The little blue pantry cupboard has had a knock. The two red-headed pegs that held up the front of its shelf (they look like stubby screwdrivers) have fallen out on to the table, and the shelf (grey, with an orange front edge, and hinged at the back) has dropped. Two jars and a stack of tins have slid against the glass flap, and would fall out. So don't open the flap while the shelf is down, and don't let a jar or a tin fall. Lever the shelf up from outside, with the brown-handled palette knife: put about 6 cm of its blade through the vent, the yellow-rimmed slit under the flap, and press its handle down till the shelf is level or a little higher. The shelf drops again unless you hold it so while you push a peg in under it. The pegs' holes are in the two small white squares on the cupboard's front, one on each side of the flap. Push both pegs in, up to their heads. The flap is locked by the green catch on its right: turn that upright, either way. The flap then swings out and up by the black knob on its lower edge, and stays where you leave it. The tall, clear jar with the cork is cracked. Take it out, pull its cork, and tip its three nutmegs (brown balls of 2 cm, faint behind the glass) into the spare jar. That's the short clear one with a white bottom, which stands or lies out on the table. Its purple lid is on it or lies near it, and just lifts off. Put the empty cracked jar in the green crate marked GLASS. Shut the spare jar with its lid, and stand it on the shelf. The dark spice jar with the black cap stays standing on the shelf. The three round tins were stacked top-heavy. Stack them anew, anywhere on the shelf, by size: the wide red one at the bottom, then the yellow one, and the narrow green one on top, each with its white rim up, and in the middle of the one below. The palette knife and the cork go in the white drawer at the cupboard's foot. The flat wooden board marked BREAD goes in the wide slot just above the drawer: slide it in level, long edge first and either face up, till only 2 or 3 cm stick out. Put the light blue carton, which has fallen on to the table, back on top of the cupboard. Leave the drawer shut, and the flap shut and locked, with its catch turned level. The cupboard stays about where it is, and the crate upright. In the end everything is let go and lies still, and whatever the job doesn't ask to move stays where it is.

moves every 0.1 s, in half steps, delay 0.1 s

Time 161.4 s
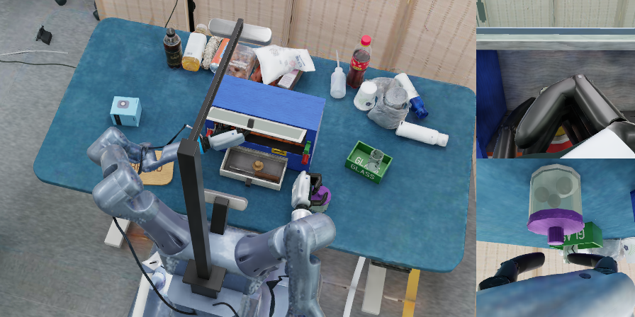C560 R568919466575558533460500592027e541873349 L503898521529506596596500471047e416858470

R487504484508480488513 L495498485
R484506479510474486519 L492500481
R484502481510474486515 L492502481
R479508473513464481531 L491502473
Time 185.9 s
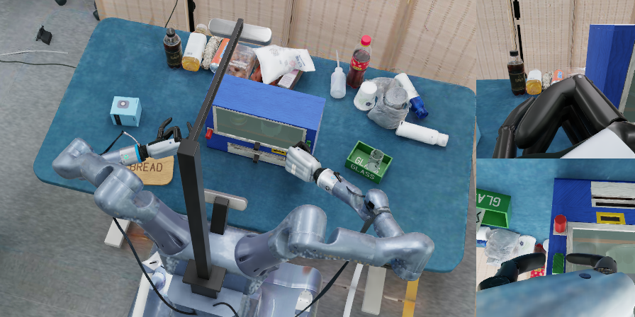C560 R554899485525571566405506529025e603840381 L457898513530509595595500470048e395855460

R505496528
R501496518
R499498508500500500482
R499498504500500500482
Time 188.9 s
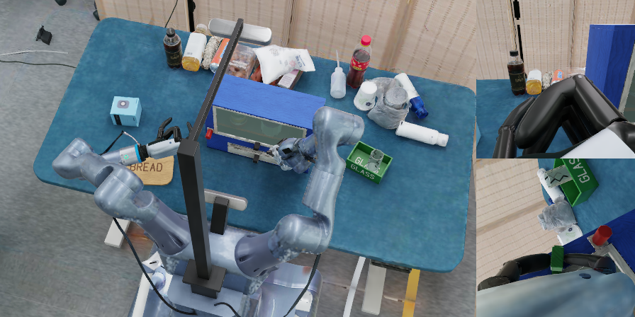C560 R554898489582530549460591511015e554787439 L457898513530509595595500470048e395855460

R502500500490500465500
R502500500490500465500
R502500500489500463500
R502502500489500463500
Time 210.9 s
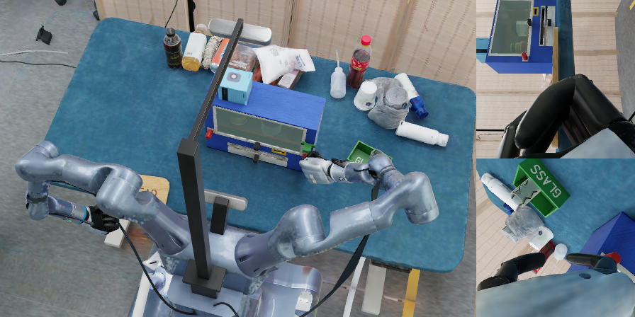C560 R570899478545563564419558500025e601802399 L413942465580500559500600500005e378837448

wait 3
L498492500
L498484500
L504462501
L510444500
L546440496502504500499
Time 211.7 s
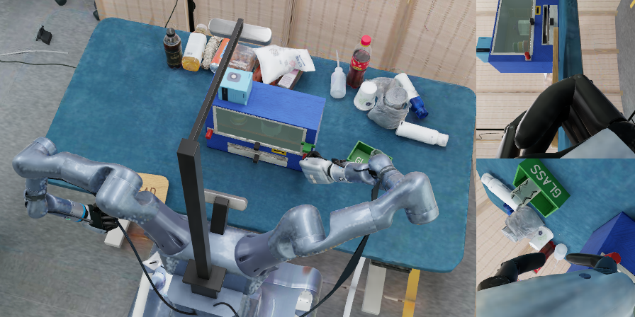C560 R570899478545563564419558500025e601802399 L413936465580500560500600500005e377831448

L584442491
L612450500500504498498
L613464508
L621476516498504500498
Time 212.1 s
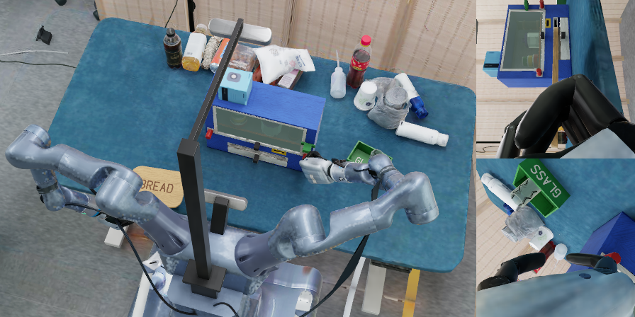C560 R570899478545563564419558500025e601802399 L433926464583500556499600501005e376822446

L621484518498504500498
L597490519
L572496513495496497498
L557500514e493576438
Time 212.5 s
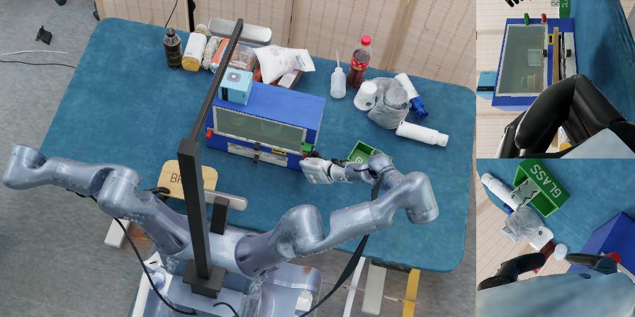C560 R570899478545563564419558500025e601802399 L453925467583502555499600499005e372829436

L565498512502504498498
L593498518504508497498
L618500523504508497498
L633500524506508497498
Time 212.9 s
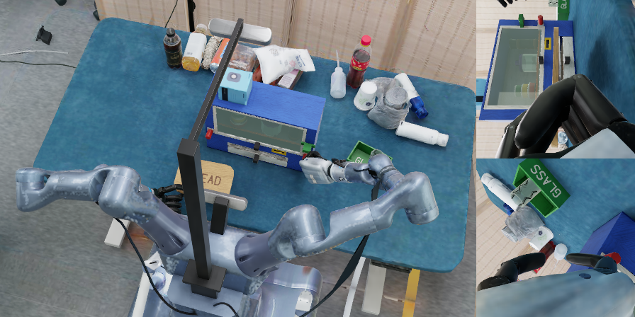C560 R570899478545563564419558500025e601802399 L470925471585501553499600499005e377846433

L632506522504508497498
L626512522504508497498
L618516525504506497498
L576508529
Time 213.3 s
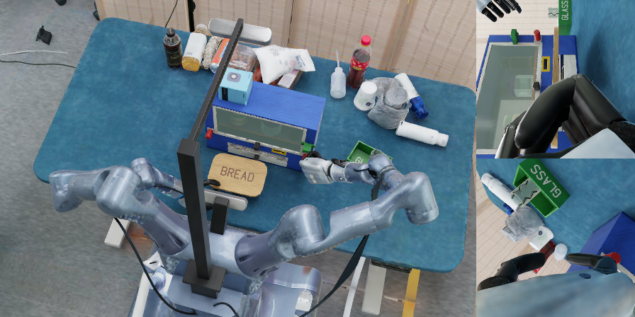C560 R570899478545563564419558500025e601802399 L492928475587500550500600500005e389863441

L540500531
L514500522
L509496506
L506496501
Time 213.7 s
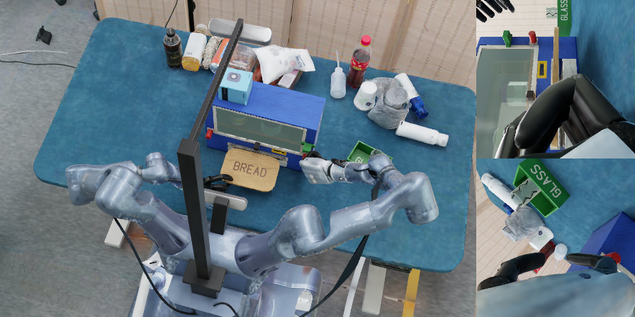C560 R570899478545563564419558500025e601802399 L499929480587500549500600500005e396867447

L504498501
L504498501
L504498501
L504498501
L504496501
L504496499
L504498499
L504498499
L504498499
L502498502
L502498502
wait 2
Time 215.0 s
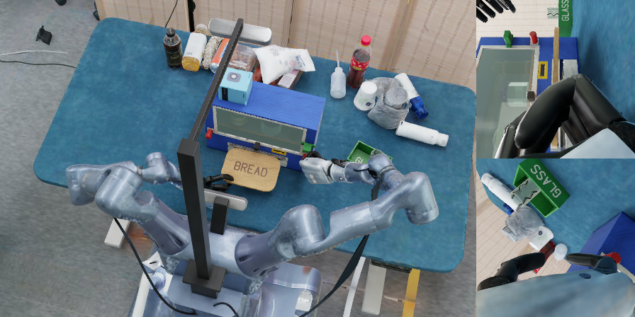C560 R570899478545563564419558500025e601802399 L499929480587499549501600501005e397867448

L503498506
L502498512
L505498513
L503500516
L503498514
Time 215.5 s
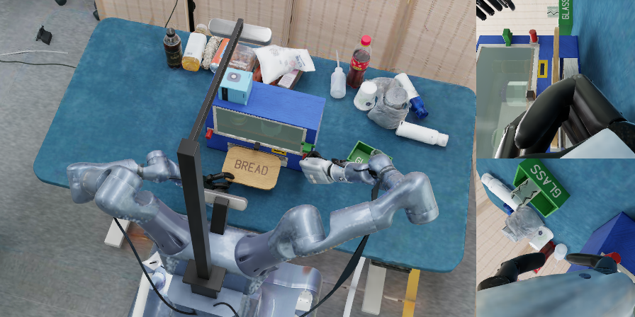C560 R570899478545563564419558500025e601802399 L500929482587499549501600500006e397867449

L503498516
L503498516
L505498513
L504498509
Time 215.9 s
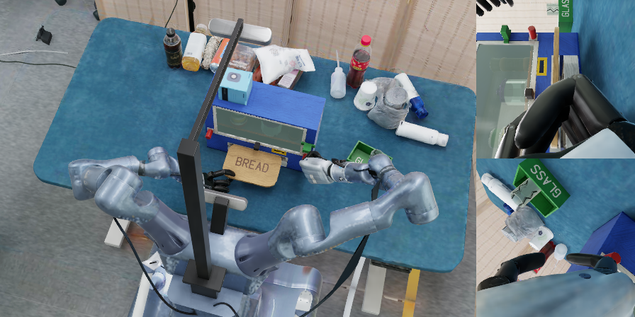C560 R570899478545563564419558500025e601802399 L501929484587499549501600500006e398866451

L501498504
hold
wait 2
L506498521
L512498541
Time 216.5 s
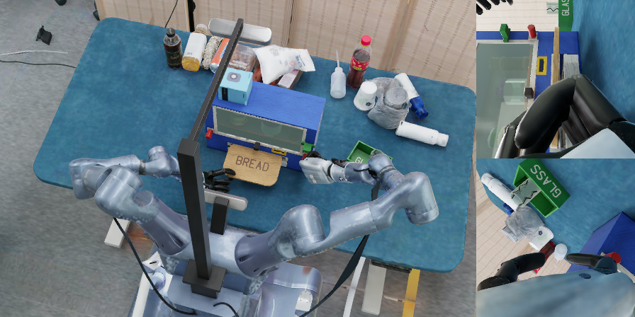C560 R570899478545563564419558500025e601802399 L501929486587499549501600500006e399866453

L515498550
L515498548
L515498548
L515498548
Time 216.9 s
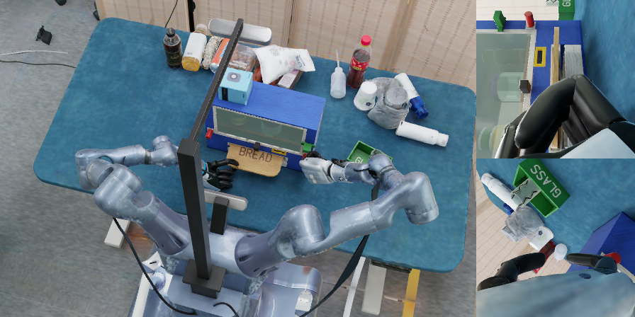C560 R570899478545563564419558500025e601802399 L504929495587499549501600501006e403864459

L515498548
L515498546
L510498535
L506498523
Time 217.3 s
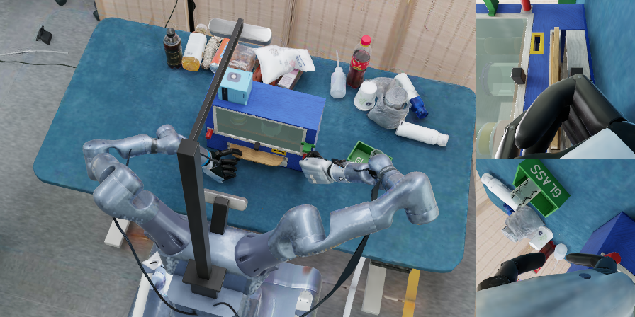C560 R570899478545563564419558500025e601802399 L507929504587499549501600501006e407862463

L504498511
L501498506
hold
hold
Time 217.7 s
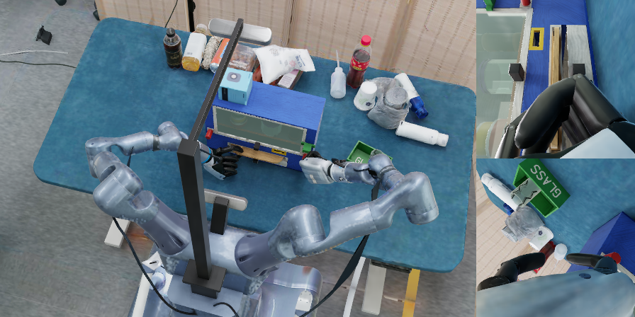C560 R570899478545563564419558500025e601802399 L507929505587499549501600500006e409861464

L500498502500500500514
L500498502500500500510
L500498502500500500505
hold
hold
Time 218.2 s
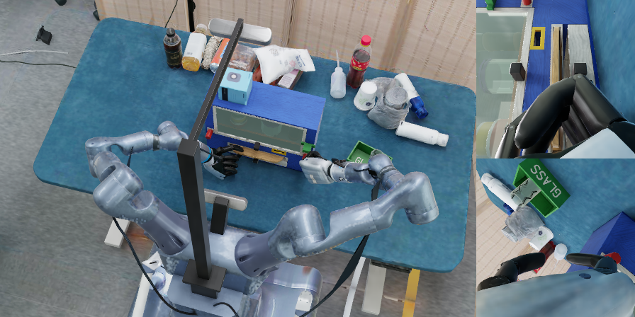C560 R570899478545563564419558500025e601802399 L507928505587499549501600501007e409861465

hold
L500504500500500500510
L500506500500500500510
L500506498500500500514
L501506496500500500511
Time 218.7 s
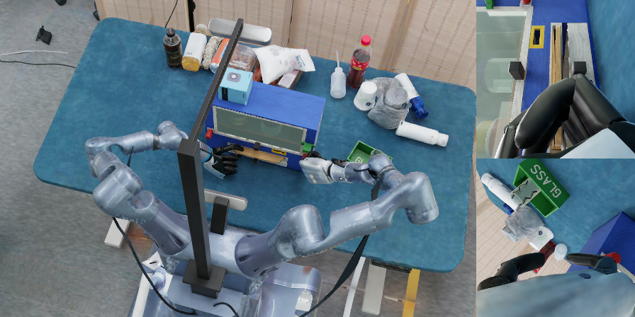C560 R570899478545563564419558500025e601802399 L507928506587498549501600501016e409861464

L499506496500500500507
L500506498
L500504498
L499504496
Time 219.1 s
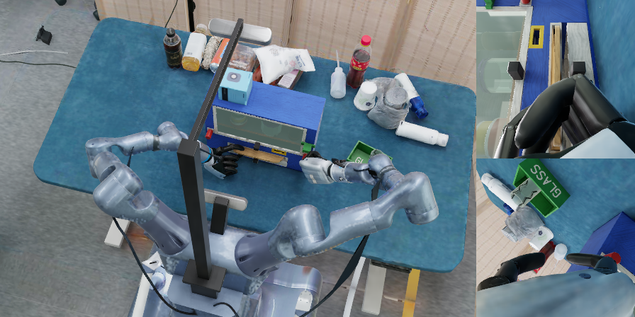C560 R570899478545563564419558500025e601802399 L507929506587498549501600501019e409861464

L499504496
L499504496
L499504496
L499504496
L501504496
L501502496
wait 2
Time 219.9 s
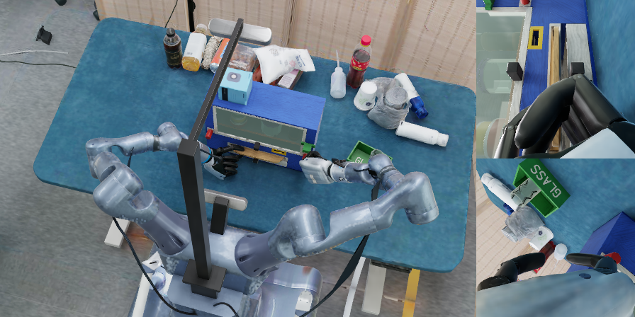C560 R570899478545563564419558500025e601802399 L507929506587498549501600501019e407862463

hold
L481500483
L464500468
L453504464
L453502464
L470500481
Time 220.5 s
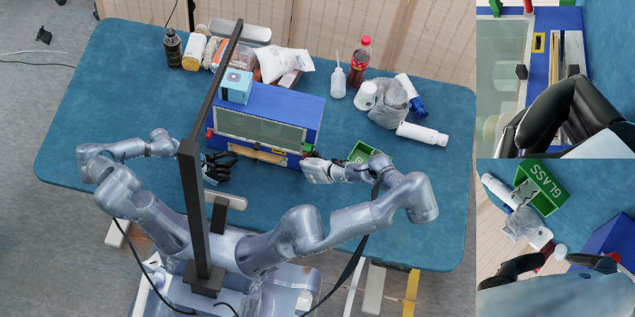C560 R570899478545563564419558500025e601802399 L500929498587498549501600501019e402862459

L489500498
hold
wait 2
L491484496500500500508
L484472489500500500508
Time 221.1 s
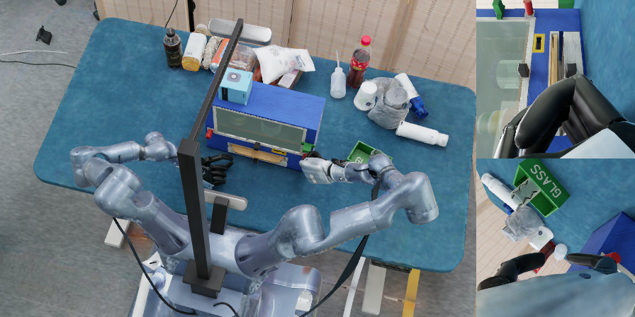C560 R570899478545563564419558500025e601802399 L498929497587498549501600501020e399861457

L475470486500500502510
L475470486500500502508
L475468486500500502510
L475468486500500500509
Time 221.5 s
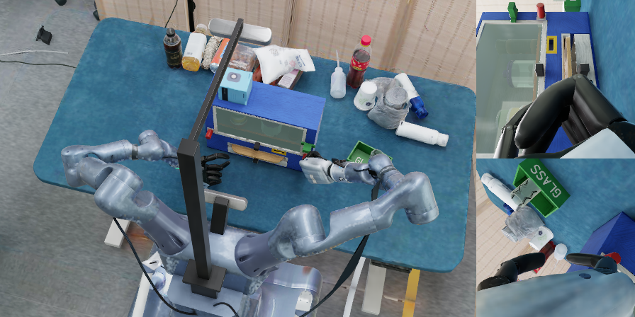C560 R570899478545563564419558500025e601802399 L494921494587499549501600501030e394857456

L484482493500500500506
L492496499
hold
hold
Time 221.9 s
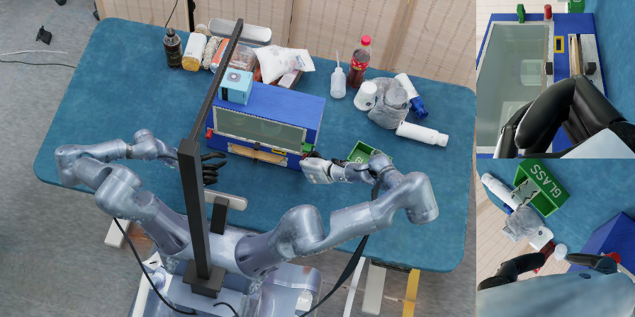C560 R570899478545563564419558500026e601802399 L492919493587499549501600501032e391855455

hold
hold
hold
hold
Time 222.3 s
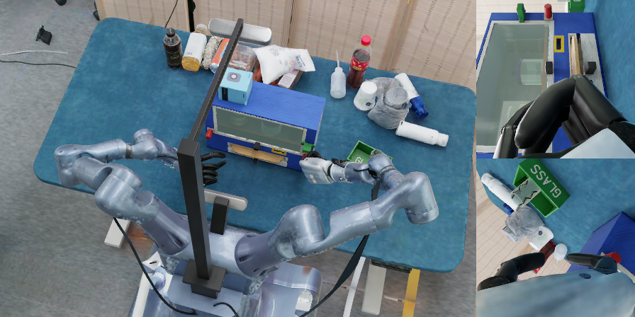C560 R570899478545563564419558500026e601802399 L492919493587499549501600501032e391855455

hold
hold
hold
hold
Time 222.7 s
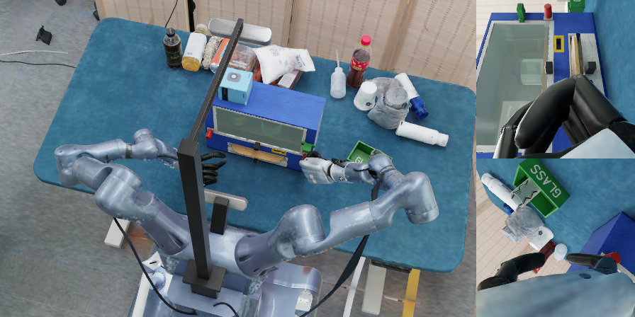C560 R570899478545563564419558500026e601802399 L492919493587499549501600501032e391855455

hold
hold
hold
hold
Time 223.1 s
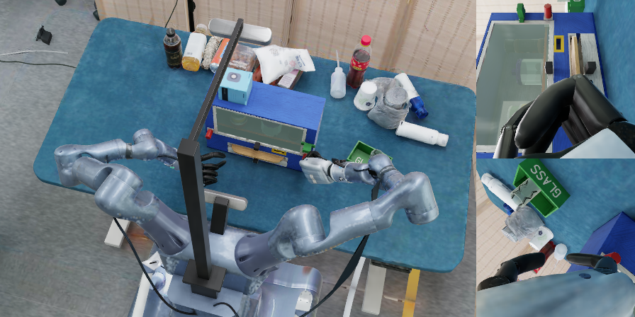C560 R570899478545563564419558500026e601802399 L492919493587499549501600501032e391855455

done
